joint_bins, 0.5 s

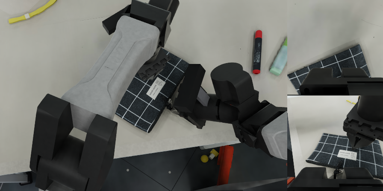R joints 21 86 29 15 -28 -24, 283 -71 19, 43 67 -60, 84 -54 0, 6. L joints -35 136 117 -63 -8 -57, 378 -31 32, 20 4 -98, 38 -92 4, 0. Camera 113 47 687, 32 -7 -95, -21 -98 0

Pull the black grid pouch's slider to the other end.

166 113 116 133 157 154 0 128 128 128 128 128 128 0
